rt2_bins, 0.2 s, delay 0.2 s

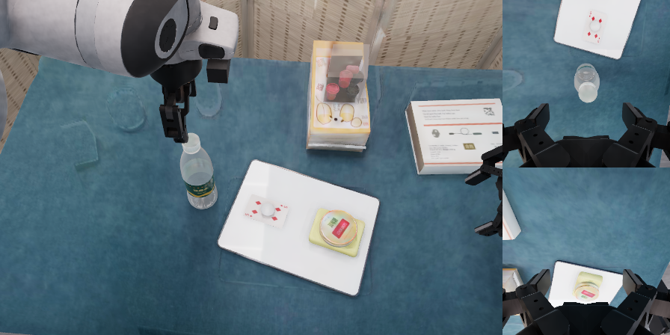R 441 -327 173, -1 34 -94, -100 -3 0, 85. L 495 165 284, 0 0 -100, -100 -3 0, 85. Camera 90 18 832, 50 5 -86, 10 -99 0

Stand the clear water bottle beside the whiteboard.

1 128 128 128 128 128 128 0 128 128 128 128 128 128 0
